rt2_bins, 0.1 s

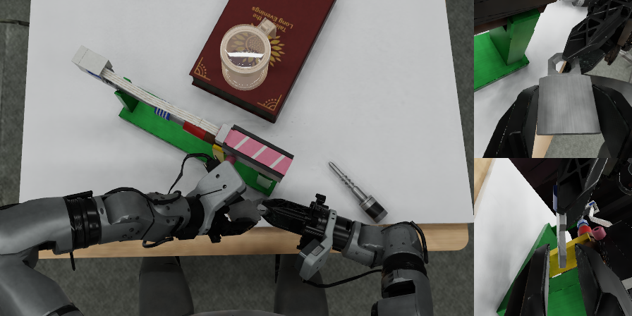R 198 -63 102, 35 94 -2, 51 -17 85, 20. L 195 -26 115, 6 -72 -69, -82 -42 38, 42. Camera 125 -11 952, 18 -1 -98, -4 -100 0

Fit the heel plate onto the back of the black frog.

0 129 129 128 128 128 128 189 128 128 128 128 128 128 255
